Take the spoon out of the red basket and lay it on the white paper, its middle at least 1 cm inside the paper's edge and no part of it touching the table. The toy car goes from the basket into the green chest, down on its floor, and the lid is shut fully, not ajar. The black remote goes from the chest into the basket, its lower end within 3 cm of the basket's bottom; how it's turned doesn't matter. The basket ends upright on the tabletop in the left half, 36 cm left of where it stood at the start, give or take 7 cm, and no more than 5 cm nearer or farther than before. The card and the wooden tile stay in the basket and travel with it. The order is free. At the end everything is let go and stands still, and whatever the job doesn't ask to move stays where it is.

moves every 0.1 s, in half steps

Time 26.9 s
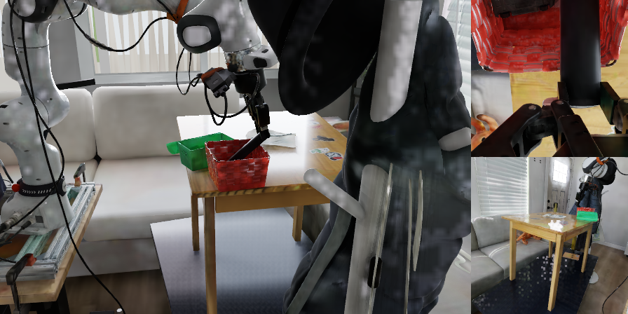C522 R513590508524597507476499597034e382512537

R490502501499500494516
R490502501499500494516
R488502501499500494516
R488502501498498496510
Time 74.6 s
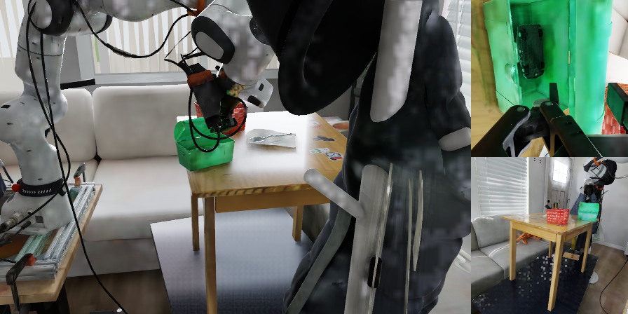C522 R479589525465575556462434564049e396520532

R501522456474494481510
R498490462470494479509
R496460465468494477500
R496430463465494474508
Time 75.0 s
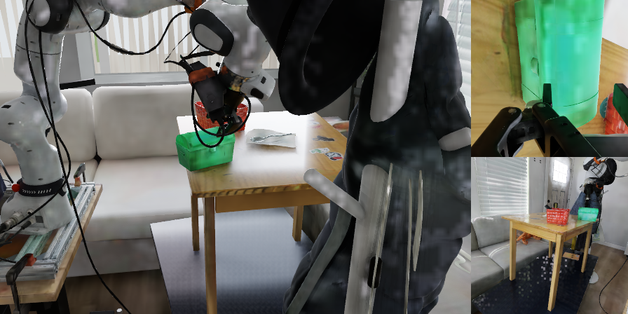C522 R482588521470583546456445571059e394518533

R498410458461496474508
R498416458464498476511
R500428460468498480500
R499460468477498486500
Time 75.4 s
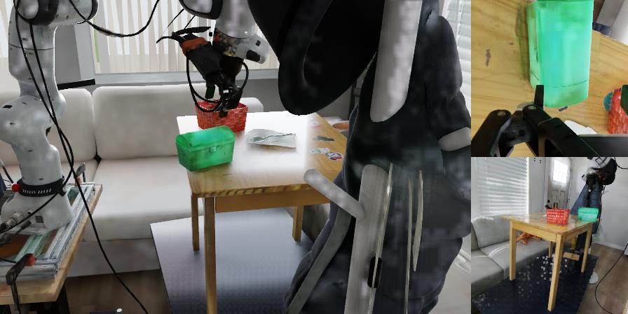C522 R483575517479592534451460577070e387514535

R499486474485498492500
R498502478488498495500
R498508480490498497500
R498508482490498497500
R498508482490498497500
R498508482492498497500
R498508482492498497500
R498508482492498497500
R498508482492498497500
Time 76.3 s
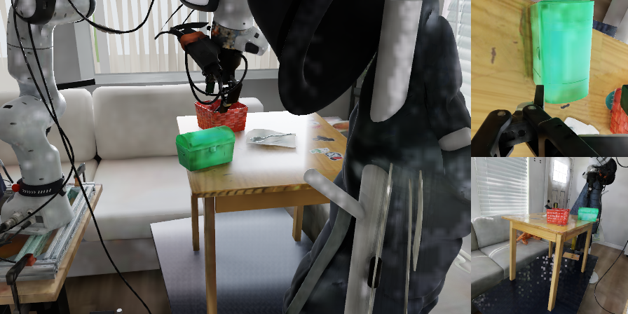C522 R483573516480593532450463578070e386514536

R498508482492498497500
R498506486492498497500
R495506491
R494502497
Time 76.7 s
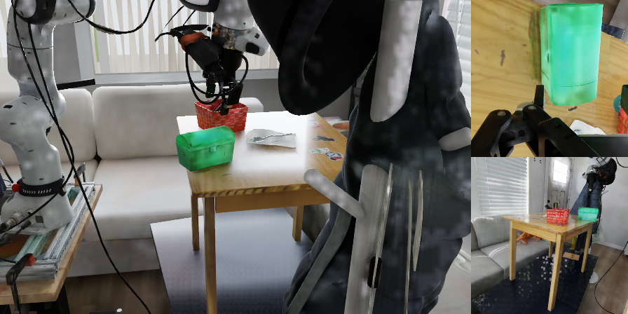C522 R484574514481594529450465579070e386514536

R494500499
R492500499
R492498499
R492498499
R492498499
R492498499
R492498499
R492498501
R494498501
R496498502
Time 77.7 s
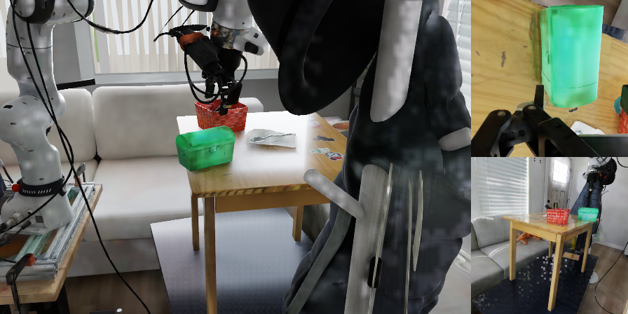C522 R483574514481594528450466579070e385513536

hold
hold
hold
hold
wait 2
